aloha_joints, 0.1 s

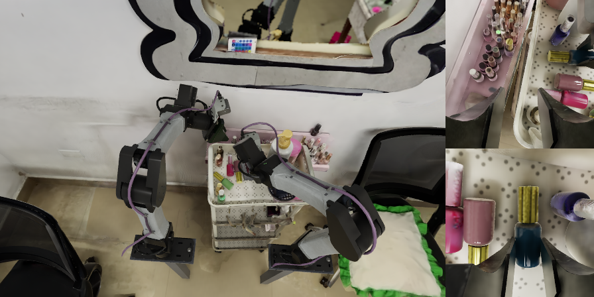R joints 42 82 51 -26 23 19, 276 -59 187, 62 3 -78, 23 -96 14, 28. L joints -8 98 75 -33 57 46, 372 49 275, 19 -87 -45, -96 -25 7, 36. Camera -158 41 1016, 53 1 -85, 6 -100 2
[-0.140, 1.708, 1.317, -0.572, 0.988, 0.797, 0.42, 0.730, 1.439, 0.883, -0.460, 0.397, 0.330, 0.32]

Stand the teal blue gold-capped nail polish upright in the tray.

[-0.153, 1.701, 1.349, -0.629, 0.944, 0.658, 0.42, 0.762, 1.376, 0.894, -0.473, 0.436, 0.357, 0.17]
